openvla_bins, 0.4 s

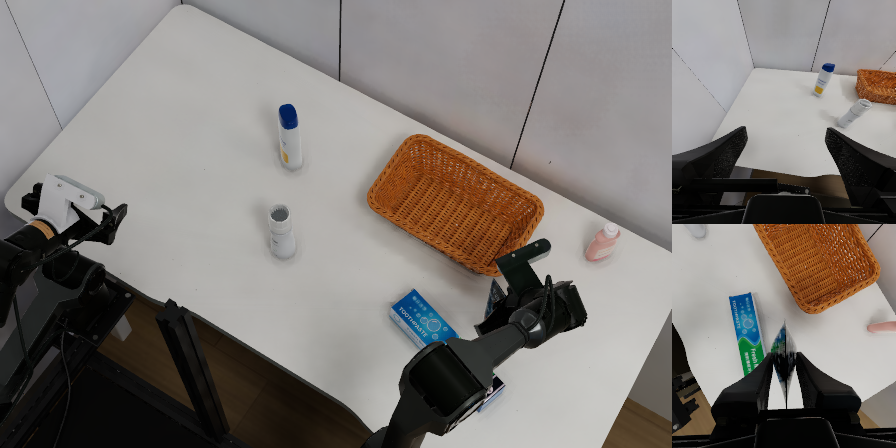R 282 141 1630, -20 10 97, 88 -41 23, 28. L -399 -41 1616, 38 -44 82, 90 37 -22, 100. Camera 1673, 0 -46 -89

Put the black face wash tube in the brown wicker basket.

117 58 128 128 138 146 0 128 128 128 128 128 128 255
